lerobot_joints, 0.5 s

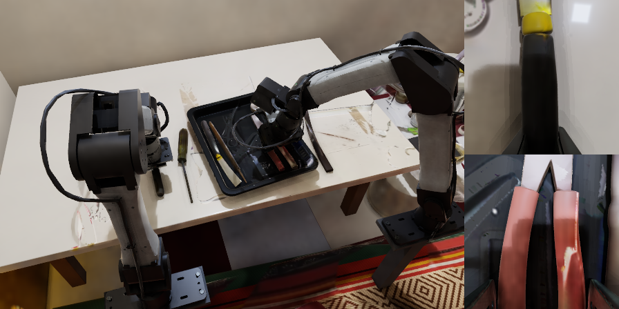R joints 44 112 74 -35 11 32, 324 -55 30, 33 6 -94, 17 -99 0, 58. L joints -8 99 52 -24 -3 -9, 351 279 18, 34 1 -94, 3 -100 0, 17. Camera -296 232 743, 64 -17 -75, -27 -96 -1
{"right_j1.pos": 43.6, "right_j2.pos": 112.2, "right_j3.pos": 73.5, "right_j4.pos": -34.6, "right_j5.pos": 10.7, "right_j6.pos": 32.5, "right_grip.pos": 59, "left_j1.pos": -8.4, "left_j2.pos": 98.9, "left_j3.pos": 52.3, "left_j4.pos": -23.9, "left_j5.pos": -3.4, "left_j6.pos": -9.2, "left_grip.pos": 17}

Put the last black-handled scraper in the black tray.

{"right_j1.pos": 43.0, "right_j2.pos": 109.4, "right_j3.pos": 79.6, "right_j4.pos": -42.4, "right_j5.pos": 11.0, "right_j6.pos": 32.3, "right_grip.pos": 59, "left_j1.pos": -8.7, "left_j2.pos": 96.7, "left_j3.pos": 58.1, "left_j4.pos": -31.4, "left_j5.pos": -3.4, "left_j6.pos": -9.5, "left_grip.pos": 1}
